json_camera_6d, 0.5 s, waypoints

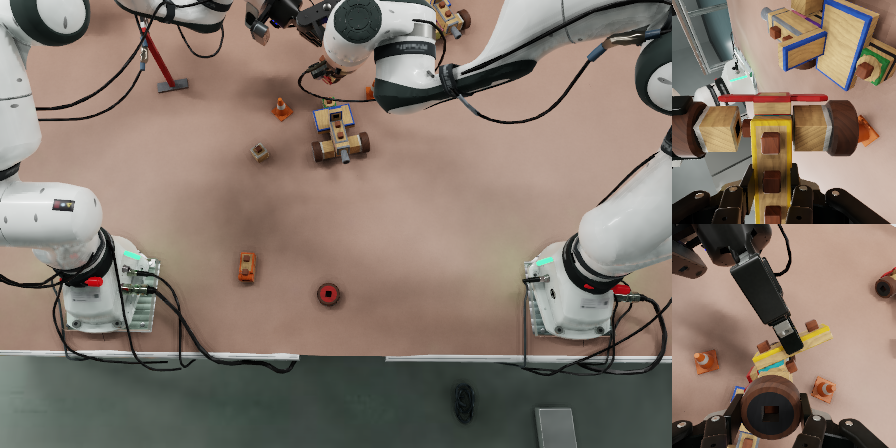R 5 -344 1068, -8 -14 99, 90 -44 1, 52. L -4 -406 1137, 79 58 20, -10 -19 98, 31. Camera 1123, 0 -31 -95
{"right": {"position": [0.005, -0.344, 1.068], "rotation": [-0.434, -0.886, -0.161, 0.897, -0.442, 0.014], "gripper": 0.052}, "left": {"position": [-0.004, -0.406, 1.137], "rotation": [-0.601, 0.794, 0.092, -0.102, -0.191, 0.976], "gripper": 0.031}}

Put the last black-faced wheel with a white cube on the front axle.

{"right": {"position": [0.005, -0.345, 1.073], "rotation": [-0.426, -0.891, -0.158, 0.901, -0.433, 0.011], "gripper": 0.012}, "left": {"position": [-0.004, -0.406, 1.137], "rotation": [-0.597, 0.797, 0.090, -0.105, -0.189, 0.976], "gripper": 0.000}}
